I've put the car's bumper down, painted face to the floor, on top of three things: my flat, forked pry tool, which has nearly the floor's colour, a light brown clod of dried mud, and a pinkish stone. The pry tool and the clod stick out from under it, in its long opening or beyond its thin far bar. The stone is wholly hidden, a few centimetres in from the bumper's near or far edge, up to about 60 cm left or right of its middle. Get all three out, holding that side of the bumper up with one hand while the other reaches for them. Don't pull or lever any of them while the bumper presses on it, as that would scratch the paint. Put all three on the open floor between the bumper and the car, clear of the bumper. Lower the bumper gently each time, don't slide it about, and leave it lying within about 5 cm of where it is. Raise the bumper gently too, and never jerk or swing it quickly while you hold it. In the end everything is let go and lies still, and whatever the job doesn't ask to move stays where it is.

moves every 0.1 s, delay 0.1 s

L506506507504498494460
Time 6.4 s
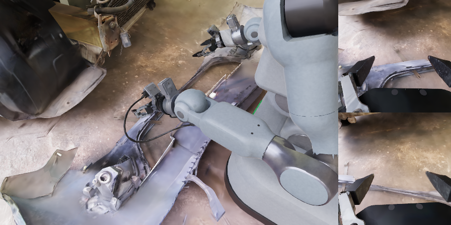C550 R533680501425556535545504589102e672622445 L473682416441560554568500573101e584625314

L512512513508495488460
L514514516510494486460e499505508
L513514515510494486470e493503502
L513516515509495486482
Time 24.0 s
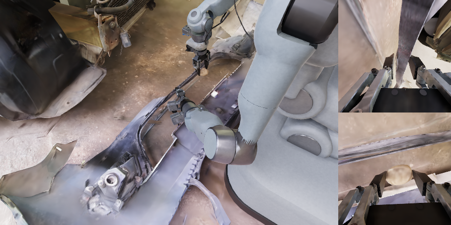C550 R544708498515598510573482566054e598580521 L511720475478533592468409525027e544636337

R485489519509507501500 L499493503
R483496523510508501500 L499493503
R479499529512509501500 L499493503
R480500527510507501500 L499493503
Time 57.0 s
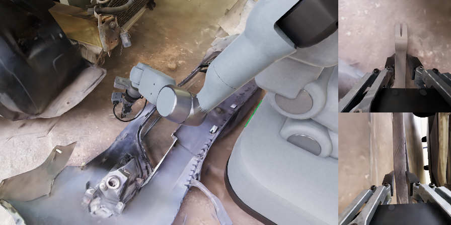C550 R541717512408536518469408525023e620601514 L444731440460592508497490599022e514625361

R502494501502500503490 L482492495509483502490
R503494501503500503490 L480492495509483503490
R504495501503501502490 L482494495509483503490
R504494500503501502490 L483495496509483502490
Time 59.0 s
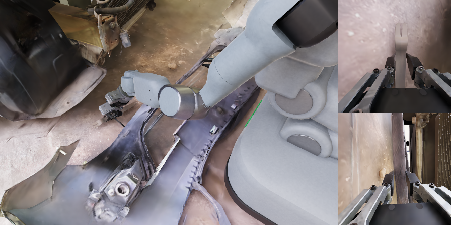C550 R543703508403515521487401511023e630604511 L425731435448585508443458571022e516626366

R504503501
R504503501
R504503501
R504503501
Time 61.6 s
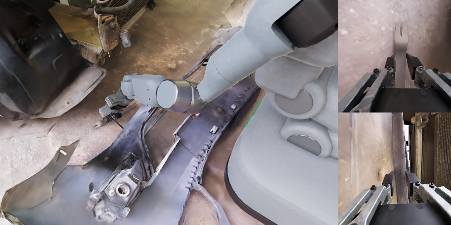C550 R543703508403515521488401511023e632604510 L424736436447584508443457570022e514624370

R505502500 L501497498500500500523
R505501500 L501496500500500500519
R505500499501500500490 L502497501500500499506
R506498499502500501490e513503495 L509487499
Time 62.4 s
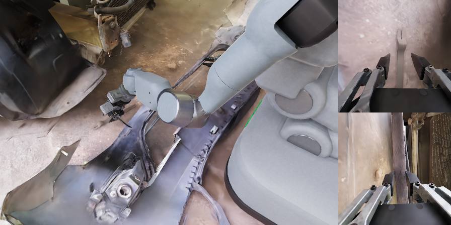C550 R544701508403510521491401508023e636606508 L429726432448585506441459570043e515626358

R505501500e510502496 L512480496
R505501500e512502495 L507491487499498496500
R504502500 L507498472496494492500
R504502500 L501497462495492492500
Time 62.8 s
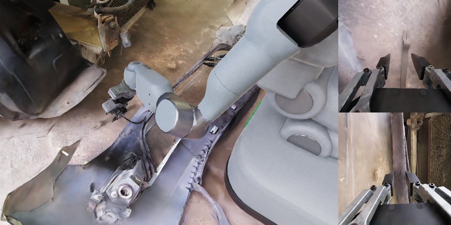C550 R545700507403509521492401507023e638606508 L434720425453588502436464568043e513625350

R504502500 L499496480498496496500
R504503500 L497500482498495495500
R504503501e510502495 L499505473496493492500
R504503501e511503495 L494506465494492492500e497498504
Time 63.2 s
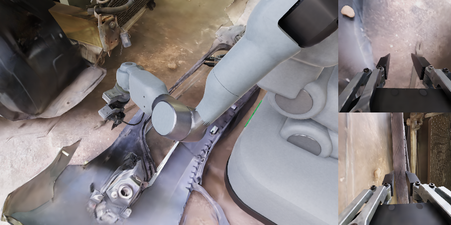C550 R545700507403509522492401507023e639606507 L435720414462592494428474564043e511623347

R504503501 L494508463493491491500e496498508
R503503501 L498510465493490490500
R503503501 L497508472494492492500
R503503501 L500509471492492492500
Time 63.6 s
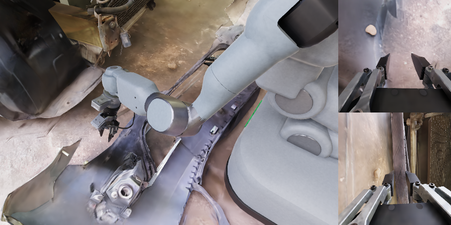C550 R545700507403509522492401507023e641607507 L433723400475595481418489556043e508622350

R503503501e509502495 L503510471490491491500
R503503501e510503495 L502507480492493493500
R504503501 L504507483494496496500
R503503501 L507508484495497497500
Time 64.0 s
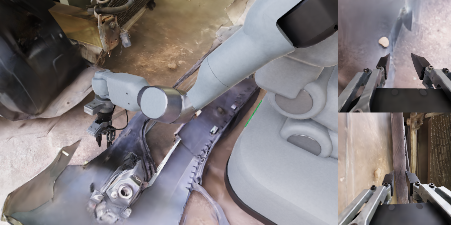C550 R545700507403509522492401507023e643607506 L433726390486594469412503548043e505619358

R503503500 L508509484496497497500
R503503500 L506506489497498498500
R503503501 L505505491497499498500
R503503501e508502495 L505505494
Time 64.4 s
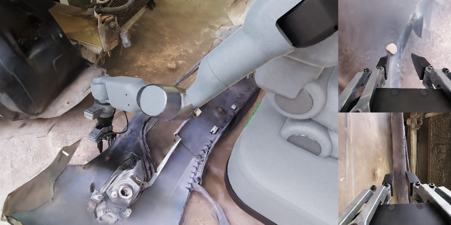C550 R545700507403509522492401507023e643607506 L435729384491593464411508544043e505619359

R503503500e509502495 L504504496
R504503501 L504504495
R503503501 L504505494
R503503500 L503505494
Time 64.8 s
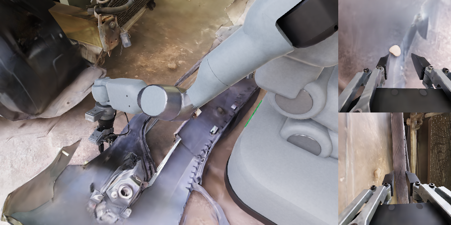C550 R545700507403509522492401507023e645607505 L437731382491592462411510544043e505619359

R503503500 L503503498
R503503500 L502502499
R503503501 Le497497497
R503503501 Le497497497
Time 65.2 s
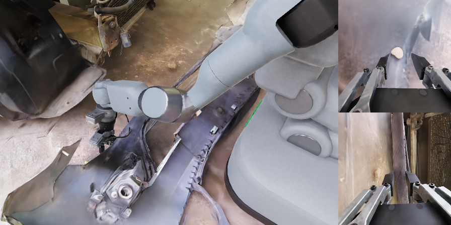C550 R545700507403509522492401507023e645607505 L438732381492592463411510544043e505619358

R503503500 L498498499
R503503500
R503503501 L501500502
R503503500
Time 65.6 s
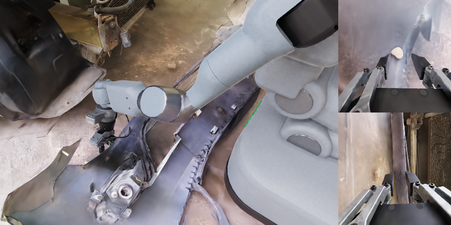C550 R545700507403509522492401507023e645607505 L437732380491592462411510544043e505619358

R503503500
R503503501
R503503501
R503503500
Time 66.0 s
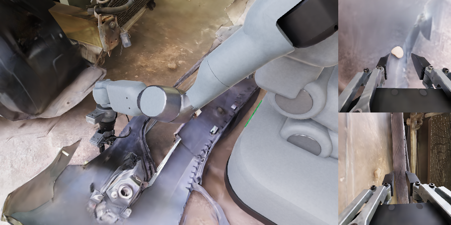C550 R545700507403509522492401507023e645607505 L437732381492592463411510544043e505619358

R503503500 L501501497
R503503501 L503502494499500498500
R503503501 L503502493
R503503500 L503504494499499498500
R503503500 L503505496499500498500
R503503501 L502505496
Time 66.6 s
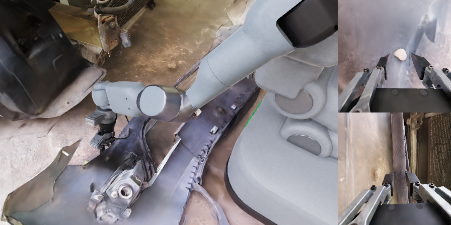C550 R545700507403509522492401507023e645607505 L438733379494592461411512543043e504619358

R503503500 L502506497
R503503500 L502507497
R503503501 L502507498
R503503500 L502506498
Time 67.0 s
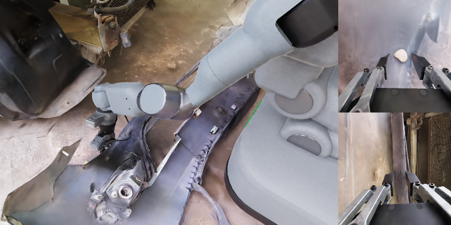C550 R545700507403509522492401507023e645607505 L439735378494592461411513544043e504619360

R503503500 L501505500
R503503500 L500504500
R503503500 L500504501
R503503500 L500500500
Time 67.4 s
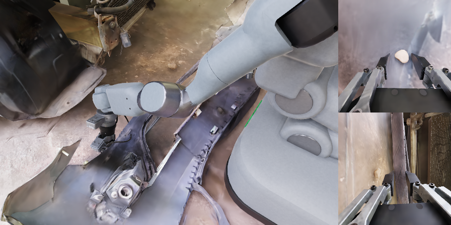C550 R545700507403509522492401507023e645607505 L439736378494592461411513543043e505618362

R503503500 L500500500
R503503500
R503503500
R503503500
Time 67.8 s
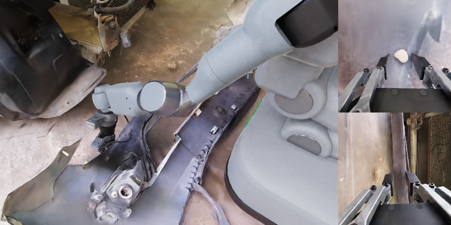C550 R545700507403509522492401507023e645607505 L438736378494592461411513544043e504618362

R503503500 L500500499500500500460
R503503500 L500499500500500500460
R503503500 L500499500500500500468
R503503500 L500500500500500500474
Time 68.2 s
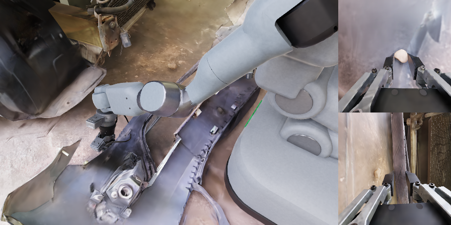C550 R545700507403509522492401507023e645607505 L438736378494592461411513544026e504618362

R503503501 L501500499500500500474
R503503500 L501500499500500500474
R503503500
R503503501
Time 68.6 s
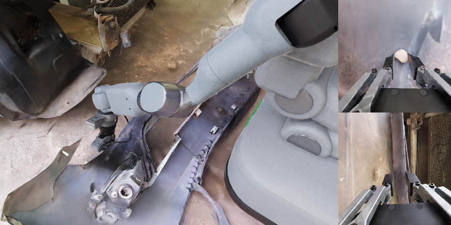C550 R545700507403509522492401507023e645607505 L439736378494592461411513544026e504618362

R503503500
R503503500
R503503500
R503503500
R503503500 L496493508500502500490
R503503501 L492486515501504501490
R503503500 L491484529504511503490
R503503500 L495487536505517504490
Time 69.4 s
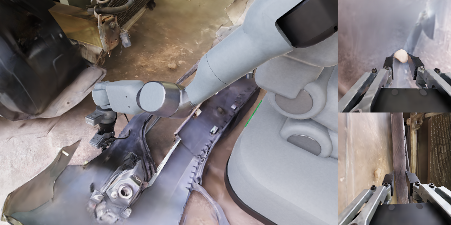C550 R545700507403509522492401507023e645607505 L437733382492592462413512548026e504618361

R503503501 L501494526503513502490
R503503500 L503495527504513502490
R503503500e508502495 L502493531505516504490
R503503500e508502495 L503496523503512503490
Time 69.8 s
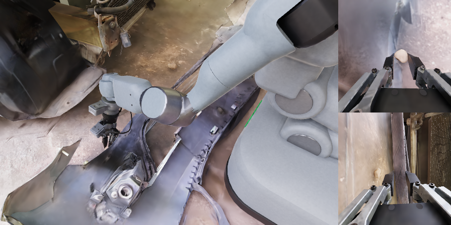C550 R545700507403509522492401507023e645607505 L436729393481594470423505564026e506620355

R503503501 L505496525503512502490
R503503500 L504494531504516504490
R503503500 L505496525504512503490
R503503500 L507496525504512502490
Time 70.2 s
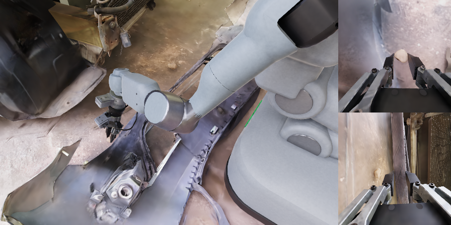C550 R545700507403509522492401507023e646608504 L437727404472594479436498577026e507621351

R503503500 L504494530504515503490
R503503500 L505495525503512502490
R503503500 L507495526503512502490
R503503500 L507494530503516504490
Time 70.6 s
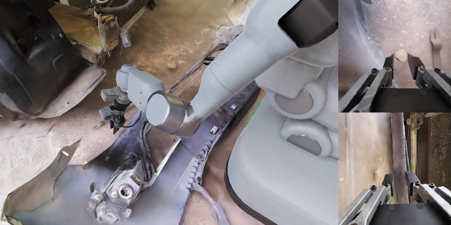C550 R545700507403509522492401507023e646608504 L439725414466594489450492586026e508621349

R503503500e508502495 L508496525503512503490
R503503500e508502495 L509496526503512502490
R503502501 L507494530503515503490
R503503500 L508495526502512502490e504503500
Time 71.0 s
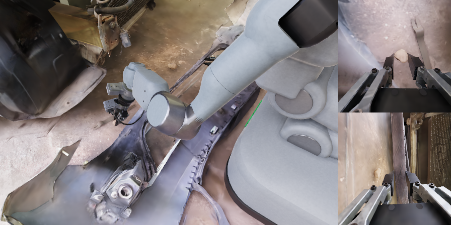C550 R545700507403509522492401507023e647608503 L441723425461592500468486594026e508621348

R503503501 L509495526502512502490e505504501
R502504501 L512495533503515503490
R502504501 L512496529503513502490
R502506501 L514498528502512501490
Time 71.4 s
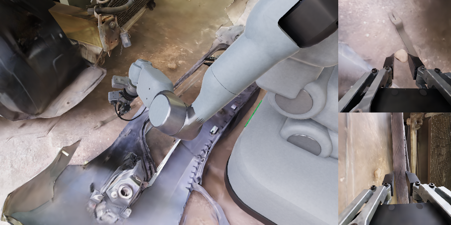C550 R545700507403509522492401508023e647608503 L444720436458590511486482597026e509622348

R501507502499500498490 L514497532502514502490
R501507502499500497490 L514496531502513502490
R501508502499500497490 L516497530501513502490
R502507502498500497490 L518499532500514502490
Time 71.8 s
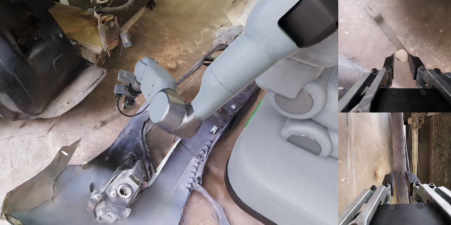C550 R544701508403510522491401509023e647608503 L449719447459589520504480598026e508622350

R502508502498500497490 L521500533500514501490
R502508502498500496490 L520502530499513500490e504503514
R502509502498500496490 L519503528499513500490e504503516
R502509502499500496490 L521503530499513500490
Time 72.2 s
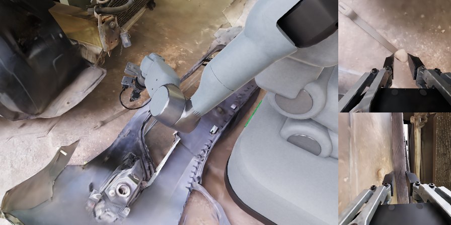C550 R543703508403514522488401511023e647608503 L457719459462588527523481595026e508622355

R502510502499500497490 L520505528498513500490
R502510502498500496490 L521506531498514500490
R503510503498500496490 L519507529498513500490
R503510502498499496490 L517513527497513499490
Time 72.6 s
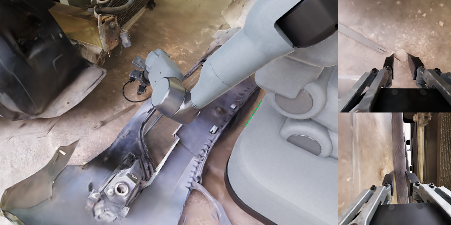C550 R542705509404517522486402513023e646608504 L466721471468589532541482589026e509622363

R503511502498499496490 L515518526497513498490
R504511502499500496490e505500498 L510518520497510499490
R504511502499500496490e505501497 L503520508498505500490
R504513503498500495490 L500522501
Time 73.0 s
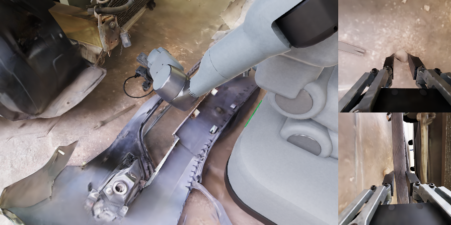C550 R542707510404520521483403516023e646607504 L472727482475590535554483582026e509620373

R504514503497500495490 L499515496
R504514503497500495490 L499506498
R504513503498500495490
R503513502498500495490
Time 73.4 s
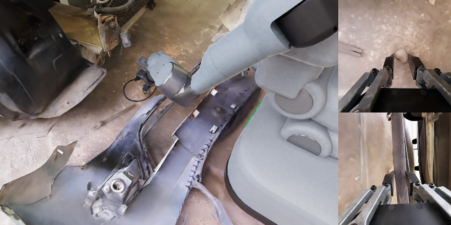C550 R541711511406526520478404519023e646607504 L472731481475591534555484582026e511620376

R503513502498500495490
R502513502498499495490
R502513502498499496490 Le495496502
R502512502498500496490 Le495495502
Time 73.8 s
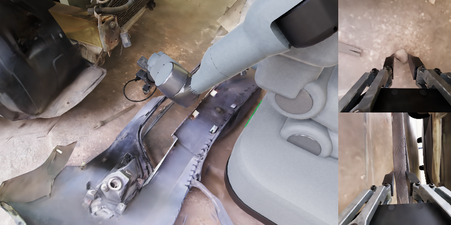C550 R541715511407531519473406523023e645607505 L472732481475591534555484582026e511620376

R502512502498500495490 L498499499
R502512502498500495490 L499501498
R502511502498499496490
R501511502498499496490
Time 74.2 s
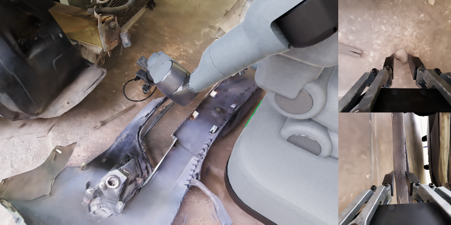C550 R541719512409537518469409526023e644607505 L472731481475590534555484582026e510619377

R501512502498500496490
R501511502498500496490
R502511502498499496490
R502512501498499496490
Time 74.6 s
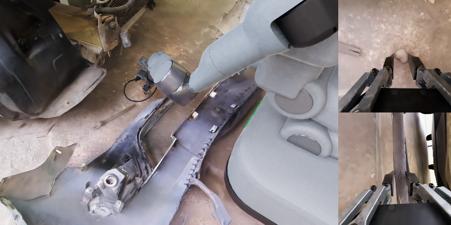C550 R541723513410541517465411529023e643607505 L472732481475591534555484582026e510619377

R501512502498500496490
R501511502498500496490 Le495496502
R502511501498499496490 Le495495502
R501510501498499496490 L498499499
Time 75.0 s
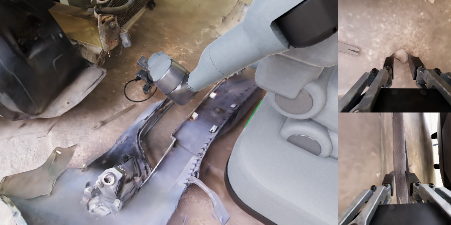C550 R541727513412546515461414532023e642608505 L472732481475591534555484582026e509619377

R501507501499499497490
R501506501499500498490
R500507501498500498490 L502500501
R500506501 L502500501
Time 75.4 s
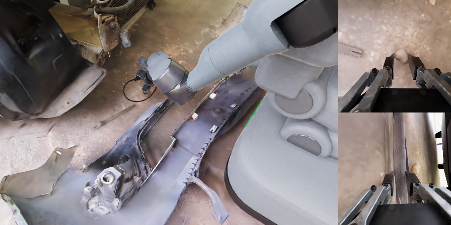C550 R541729513414549514458416534023e641608505 L472732481475591534555484582026e508618377

R500505501499499498490
R500505501499499497490
R500505501
R500503501
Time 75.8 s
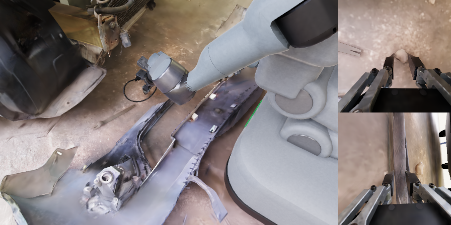C550 R541732513415552513455418536023e640608505 L472732481475591534555484582026e508618377

R499502501
hold
hold
hold
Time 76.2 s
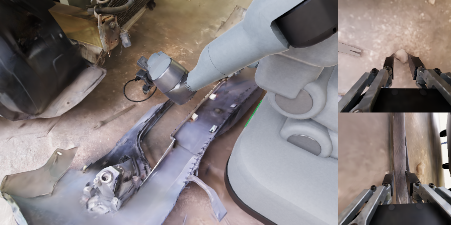C550 R542732513416552513455418536023e640608505 L472732481475591534555484582026e508618377

hold
L500502500
L500505500
L500506499
L499507498
L499508498
L500508498
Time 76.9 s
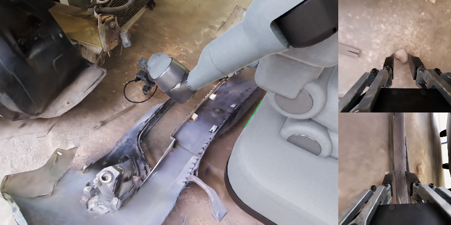C550 R542732513416552513455418536023e640608505 L472733482475590535555484582026e509618378

L500508497
L501508497
L501508498
L501508498
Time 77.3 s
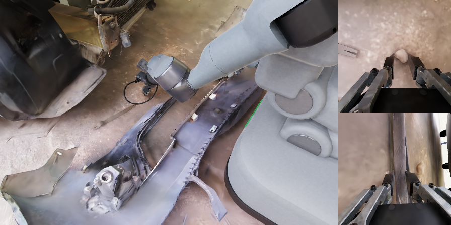C550 R542732513416552513455418536023e640608505 L472735482475590535555484582026e510618380

L500508497
L500509497
L500500500
L500500500
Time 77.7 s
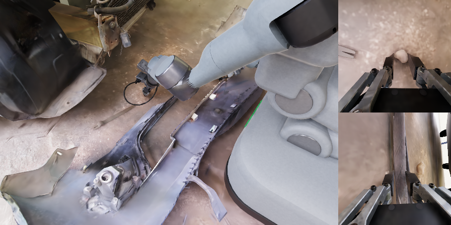C550 R542732513416552513455418536023e640608505 L471736482475590535555484582026e511619381

hold
hold
hold
hold
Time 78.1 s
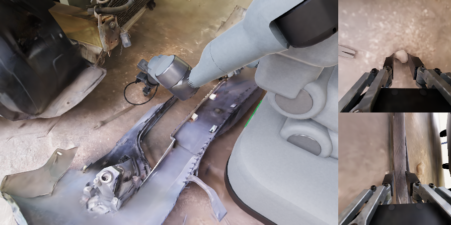C550 R542732513416552513455418536023e640608505 L472736482475590534555484582026e511618382

R500501501499500499490 L500500499500500500520
R500503501 L500499499500500500520
R500504501499499498490 L500498499500500500517
R500504501499499498490 L499499498500500500506
R500504501498499498490
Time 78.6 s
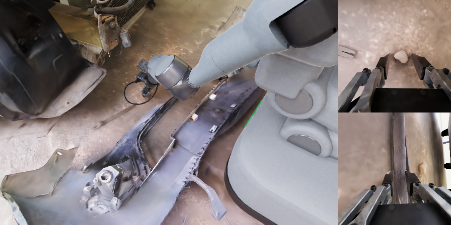C550 R542733513416554512454419537023e640608505 L472736483475590534555484582044e510618381

R501505501
R501506501499500497490
R502508501499500497490
R500500500500500500490
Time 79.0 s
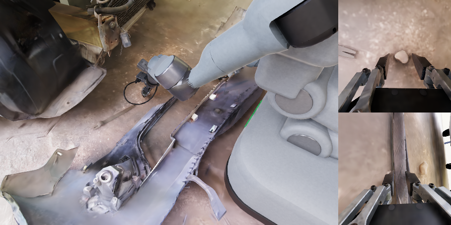C550 R542734513417554511453420538023e640608506 L472736482475590534555484582045e510618381

hold
hold
hold
hold
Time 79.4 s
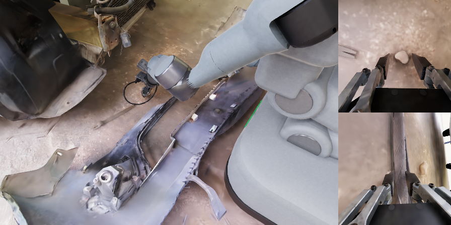C550 R542734513417554511453420538023e639608506 L471736482475590534555484582045e510618381

R504505498500500500522 L501496499
R507509495500500500522 L502492497
R508511494500500499519 L503490497
R512516490499499496505 L504490498
R514516489498498495500 L505489498
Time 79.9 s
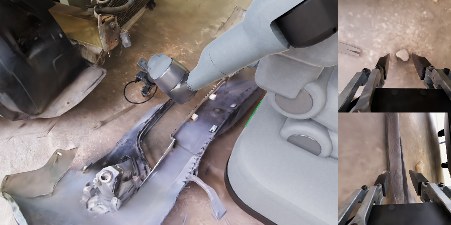C550 R541732515415550513457418538043e639609505 L472733481475591534555484582045e509618377

R515514488498498495500 L504489498
R519511487498498495500 L504490498
R522508485498498496500 L504490498
R524506484498498496500 L503490497
